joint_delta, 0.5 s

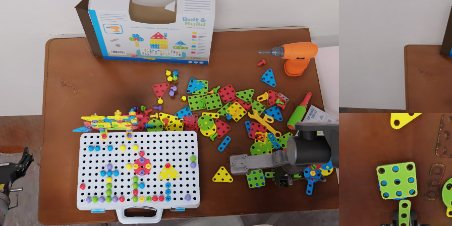R joints 50 79 -93 -126 32 59 22, 216 -274 11, 0 0 -100, 93 -37 0, 13. L joints 8 19 -21 -118 3 55 -41, 466 329 168, 79 -18 -59, -24 -97 -2, 70. Camera 120 67 1089, 31 -12 -94, -36 -93 0

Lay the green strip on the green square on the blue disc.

R540497493469433520584487
